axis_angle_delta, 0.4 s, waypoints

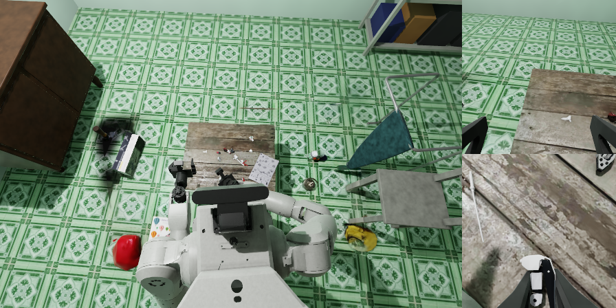R 385 39 31, 43 32 -84, 58 -82 -1, 21. L 454 238 258, 94 -3 -35, -3 -100 0, 89. Camera 60 -3 1391, 34 -1 -94, -8 -100 -1

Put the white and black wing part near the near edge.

right position: 0.8 -0.4 -1.0; rotation: 0.29 -0.76 -0.58 0.7; gripper: 1.5
left position: 0.0 0.0 0.0; gripper: 8.9
